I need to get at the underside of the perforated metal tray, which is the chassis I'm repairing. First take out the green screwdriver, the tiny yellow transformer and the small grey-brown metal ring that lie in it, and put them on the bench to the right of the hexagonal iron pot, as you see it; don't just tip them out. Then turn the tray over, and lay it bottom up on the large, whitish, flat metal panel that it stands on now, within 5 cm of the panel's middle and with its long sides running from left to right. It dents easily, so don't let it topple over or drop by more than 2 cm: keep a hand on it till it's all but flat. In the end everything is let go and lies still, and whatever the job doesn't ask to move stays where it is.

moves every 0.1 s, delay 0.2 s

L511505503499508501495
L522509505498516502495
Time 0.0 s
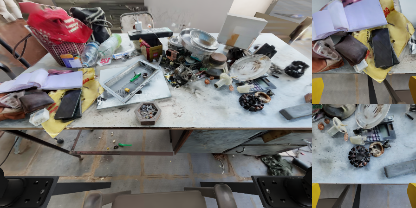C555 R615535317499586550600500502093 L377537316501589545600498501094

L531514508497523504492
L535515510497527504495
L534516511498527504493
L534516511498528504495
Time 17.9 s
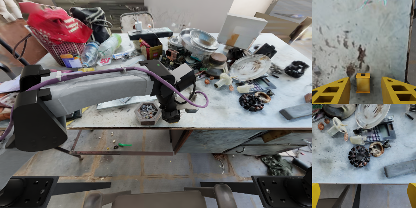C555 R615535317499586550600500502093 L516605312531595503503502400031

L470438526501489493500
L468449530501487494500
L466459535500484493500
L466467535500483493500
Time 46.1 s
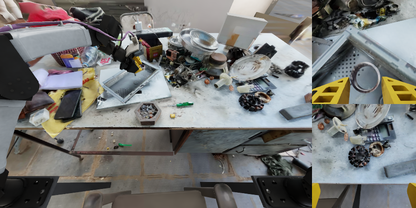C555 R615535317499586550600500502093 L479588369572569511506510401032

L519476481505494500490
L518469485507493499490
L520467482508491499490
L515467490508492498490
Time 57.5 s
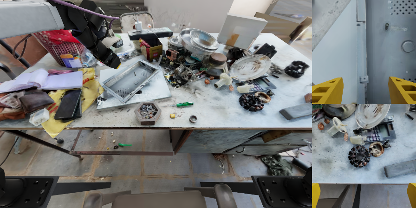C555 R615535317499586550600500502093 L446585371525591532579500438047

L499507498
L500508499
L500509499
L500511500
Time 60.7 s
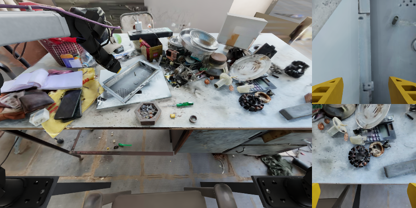C555 R615535317499586550600500502093 L445592371525592529578498438047

L500498500
L503507504500500500495
L505514507500500500495
L506517508
L506519509
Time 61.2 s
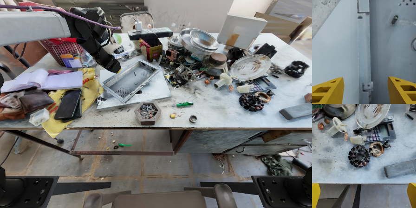C555 R615535317499586550600500502093 L445593372526592529578498437044

L507514509
L507509509
L507505508
L507505507
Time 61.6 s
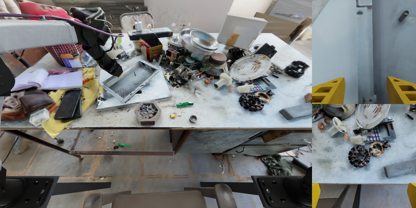C555 R615535317499586550600500502093 L445599373525593527578498437043

L506506506
L506508505
L506510504
L506510503
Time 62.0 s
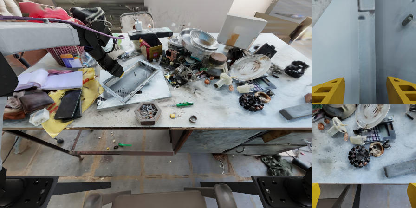C555 R615535317499586550600500502093 L446601374525592529578498437043

L505508502
L505505501
L504504500
L504503500
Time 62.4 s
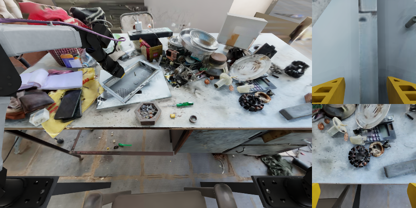C555 R615535317499586550600500502093 L446603375526592529578498437043

L504504499
L504504499
L504504499
L504504499
L504504499
L504504499
L504504499
L504504499
L503503499
L502502500
hold
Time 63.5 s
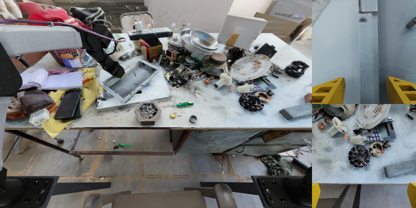C555 R615535317499586550600500502093 L446604375526592529578498437043

L502498501
L501498501
L501499501
L502498501
L502498501
L502498501
L501498501
L501498501
L502498501501499500460
L502498501501499500460
L501498501501499500480
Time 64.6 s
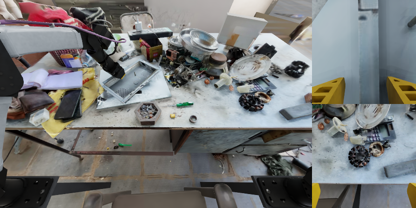C555 R615535317499586550600500502093 L446604375526592529578498437031

L500498501501499501481
L500498501501499501481
L500498501
L500498501
L500498501
L500498501
L500498501
L501498501
L501498501
L501498501
L501498501
L501498501
L500498501
hold
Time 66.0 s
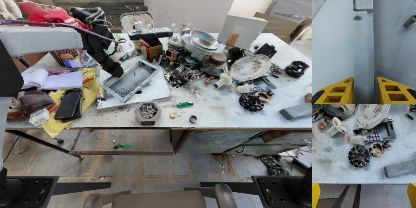C555 R615535317499586550600500502093 L447604375526592529578497438020

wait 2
L496497500501495500490
L492495498501490500490
L489494496501486500490
L486494494500483500490
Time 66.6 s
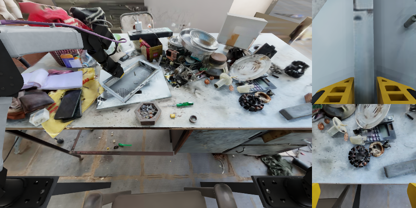C555 R615535317499586550600500502093 L447604375525592529579498439020

L486494493500482500490
L486494492500481501490
L486494490500481501490
L487493489500481501490
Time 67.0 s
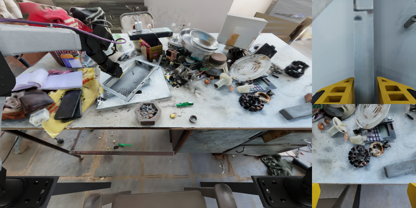C555 R615535317499586550600500502093 L444604374521592533587498451020

L487494489500481501490
L487494488499481501490
L488493488500480501490
L488494487500480501490
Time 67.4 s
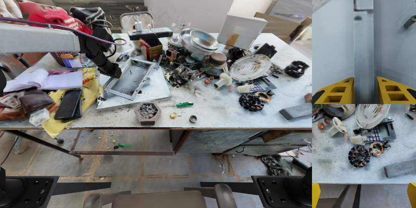C555 R615535317499586550600500502093 L443604372515592536594498465020

L489494486499480501490
L490495486499481501490
L489495488499485501490
L489496486499486501490
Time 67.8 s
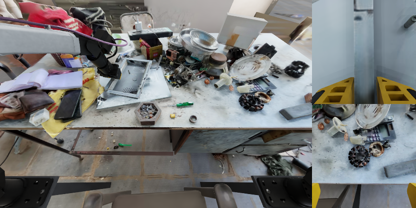C555 R615535317499586550600500502093 L442604370509592539598498482020

L490497485499486501490
L492498485498487501490
L493498487498490501490
L493498489498493501490
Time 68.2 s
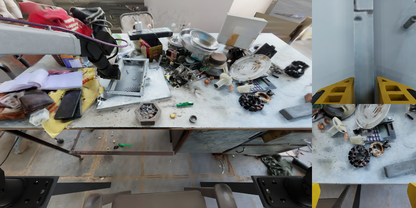C555 R615535317499586550600500502093 L442604368504591540600498494020

L492498490498496501490
L491498490497497501490
L492498490497498501490
L492498490497498501490
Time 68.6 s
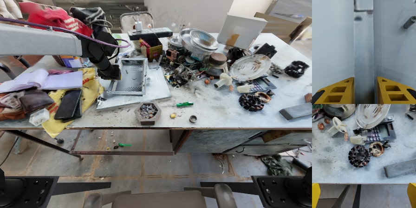C555 R615535317499586550600500502093 L442604368502591541600498499020

L492498490497498501490
L492498490497498501490
L492498490497498501490
L492498490497498501490
L493498491497499501490
L494498493
L496497495
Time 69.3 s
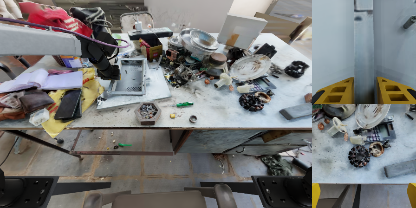C555 R615535317499586550600500502093 L441604367501591541600498501020

L496497495
L496498495
L496497495
L496497495
L496497495
L496497496
L496497496
L496497496
L497497496
L497497496498500501505
L498497497
L498497498498500501514
L498497499498500501509
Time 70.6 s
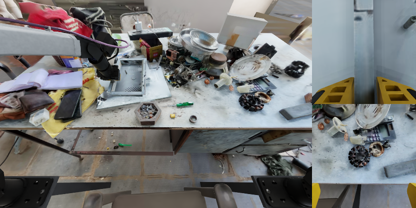C555 R615535317499586550600500502093 L441604367501591541600498501020

L499497501499500500518
L502495507501501499511
L503479505502501499507
L503464502
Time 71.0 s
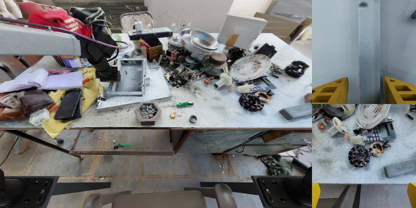C555 R615535317499586550600500502093 L440605364499593537600500502038

L501460502501502493500
L500457503501503487500
L501462503499505480500
L499471503497506475500
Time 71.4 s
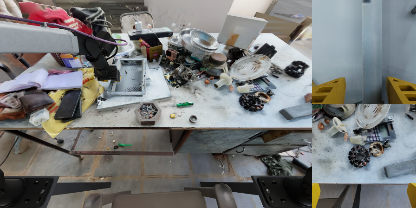C555 R615535317499586550600500502093 L439601362500594535600500502042

L498481500495507473495
L500488497494509473495
L505488497495511471495
L509485500497512470500
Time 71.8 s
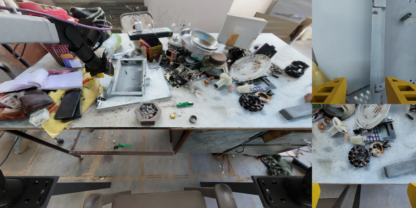C555 R615535317499586550600500502093 L435595362518594530598480504039

L510483501499511469500
L510482503500511468500
L510483503500511468500
L510483504501511468500
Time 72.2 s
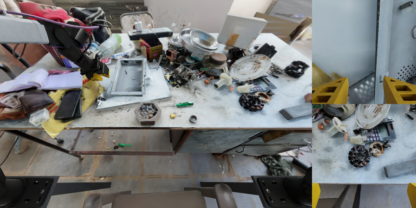C555 R615535317499586550600500502093 L433596359541589519591458504036

L510488503501511468500
L509496501499511468500
L509502501498511467495
L508508500497511467495
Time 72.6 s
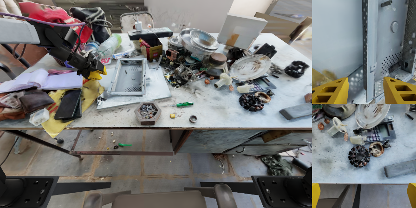C555 R615535317499586550600500502093 L433592359563576514577436503036

L507507500497510467500
L506503500498510467500
L506497502501508474500
L506492504503506481500
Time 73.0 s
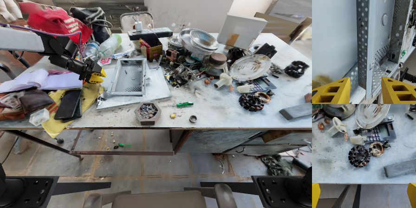C555 R615535317499586550600500502093 L433596358581559505558419506031

L506488505505504487500
L505488506505504489500
L503491506504503491500
L503492506504503492500
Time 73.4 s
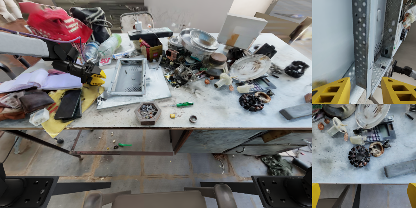C555 R615535317499586550600500502093 L434597357587549501548413506031

L503494506503502492500
L502494506503502492500
L502494506503502492500
L502495506503502492500
L502495506503502493500
L502495506503502493500
L502495506503502493500
L502495506503502493500
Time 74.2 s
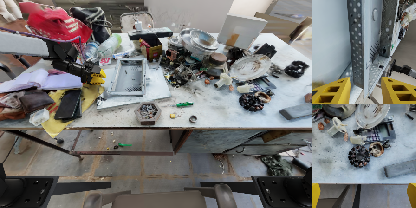C555 R615535317499586550600500502093 L434596357588547501547412505031

L502495506503502493500
L502496504503502493500
L501498502501501495500
L500499501500501497500
hold
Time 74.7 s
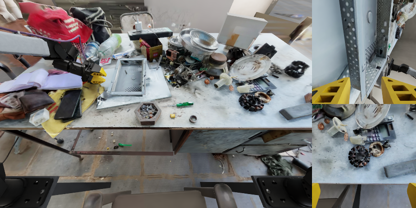C555 R615535317499586550600500502093 L435595359590544501544410502031

hold
hold
hold
hold
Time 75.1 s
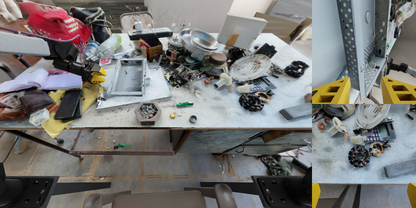C555 R615535317499586550600500502093 L435594359590543500543410501031

hold
hold
hold
hold
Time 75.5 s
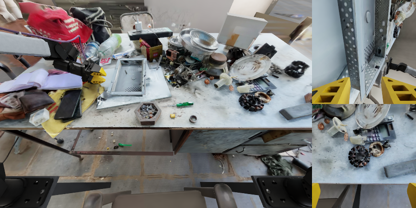C555 R615535317499586550600500502093 L434595359591542500542409501031

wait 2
L506506499
L510511499500499499500
L513515499
L513516498499499498500
L516512498
L517510498
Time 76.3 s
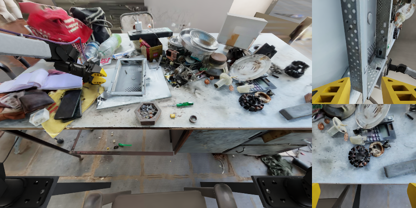C555 R615535317499586550600500502093 L435596359591541501541409502031

L517509497
L516509497
L516509497
L514509497
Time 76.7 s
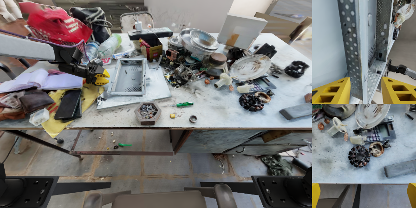C555 R615535317499586550600500502093 L438598359592540501540408502031

L511509496
L508508496
L507508496
L507507496
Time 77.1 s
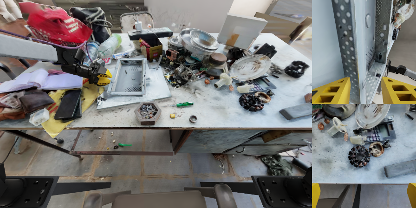C555 R615535317499586550600500502093 L440598360592540501540408502031

L506507495
L506507495
L506508495
L506508495
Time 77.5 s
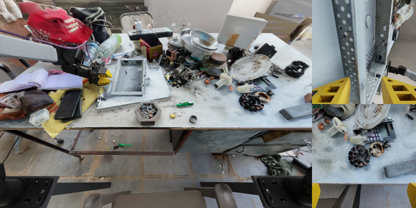C555 R615535317499586550600500502093 L440598360592540502540408502031

L506508495
L507508495
L506508495
L506506496
L505504497
L504504497
L504505497
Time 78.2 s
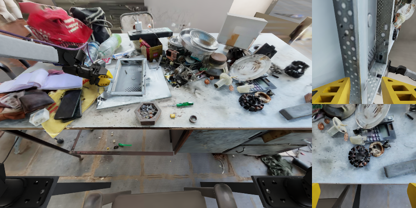C555 R615535317499586550600500502093 L441599359592540501540408502031

L504504497
L504504497
L504504497
L504504497
L504504497
L503504497
L502502499
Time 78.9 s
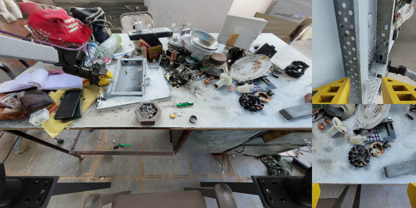C555 R615535317499586550600500502093 L441599359592540501540408503031

hold
hold
hold
L500500501500500501469
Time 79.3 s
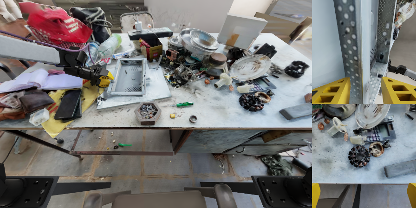C555 R615535317499586550600500502093 L442600358592540500539408503031

L500500500500500501469
L500500500500500501490
L499502500499499502494
L499502500499499502494
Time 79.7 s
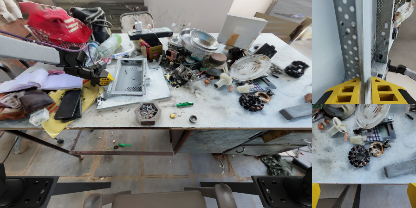C555 R615535317499586550600500502093 L442599359592539501539408502007

L499502500499499502494
L499502500
L499502500
L499502500
L499502500
L499502500
L499502500
L499502500
L499502500
L499502500
L499502500
L499502500
L498502500
L499502500
L503490500
L508478500
L514462499
L519446498
